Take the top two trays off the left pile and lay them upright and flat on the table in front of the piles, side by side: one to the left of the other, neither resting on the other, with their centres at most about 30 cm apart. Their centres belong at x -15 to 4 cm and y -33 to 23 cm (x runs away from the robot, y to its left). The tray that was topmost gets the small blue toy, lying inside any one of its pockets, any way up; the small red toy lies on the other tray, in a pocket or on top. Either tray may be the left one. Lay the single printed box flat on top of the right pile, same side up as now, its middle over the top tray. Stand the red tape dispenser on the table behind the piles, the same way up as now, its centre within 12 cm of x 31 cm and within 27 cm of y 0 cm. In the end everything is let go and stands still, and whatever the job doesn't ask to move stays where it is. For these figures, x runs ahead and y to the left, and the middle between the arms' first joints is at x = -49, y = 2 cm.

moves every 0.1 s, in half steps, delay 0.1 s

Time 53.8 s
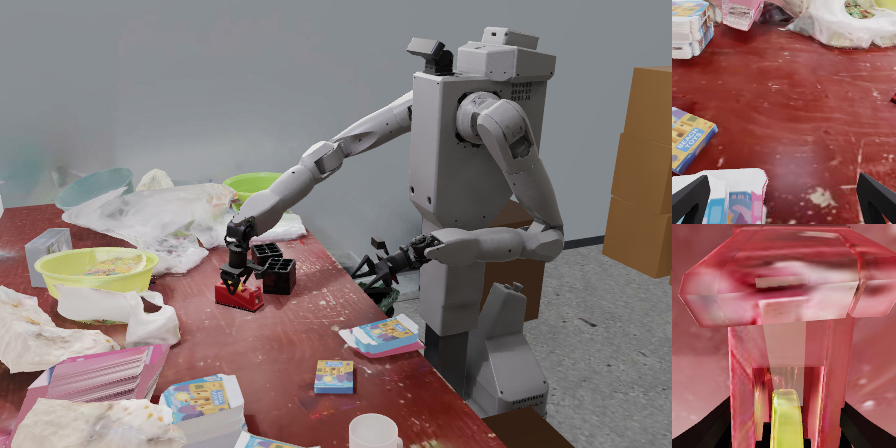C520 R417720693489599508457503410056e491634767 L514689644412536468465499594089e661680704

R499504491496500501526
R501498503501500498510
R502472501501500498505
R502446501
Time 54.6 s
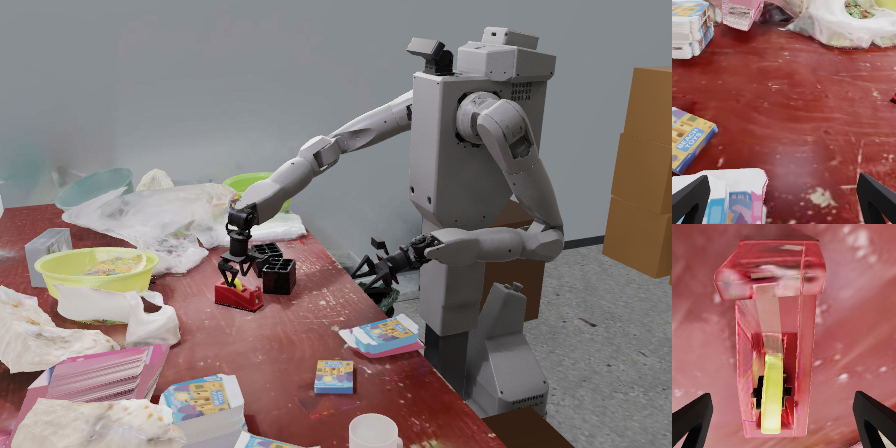C520 R419707691489599505458500409080e488630775 L514689644412536468465499594089e661680704

R548448592494484470468
R560466615494482464480
R570478623491480461475
R575484627490480458487e513502630
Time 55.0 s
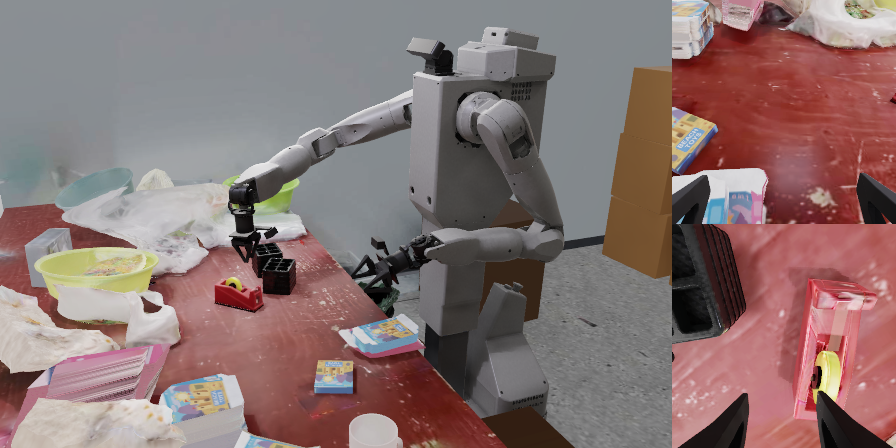C520 R430695704509600498469501405038e485627794 L514689644412536468465499594089e661680704

R574498618490480462493e517500617
R566508611492484469500
R542526579497490480500
R524542547500494487500
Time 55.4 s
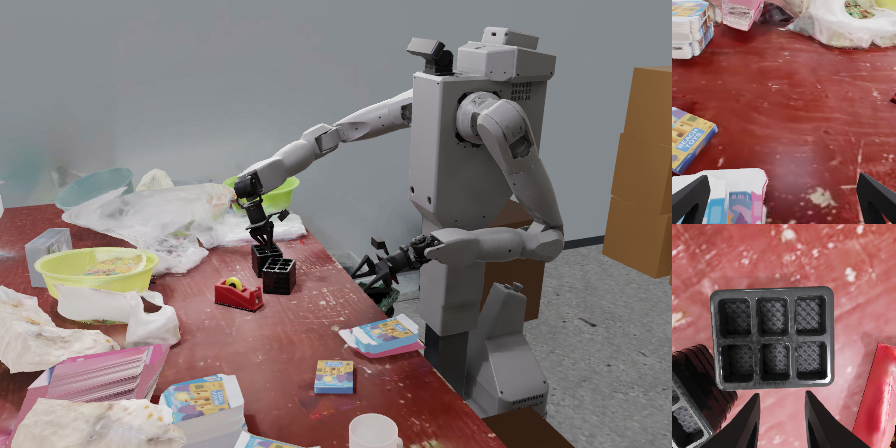C520 R443696725533594493481500402027e488628814 L514689644412536468465499594089e661680704

R512528513499496496500e498494506
R506508500e493486502
R497490501
R491480497
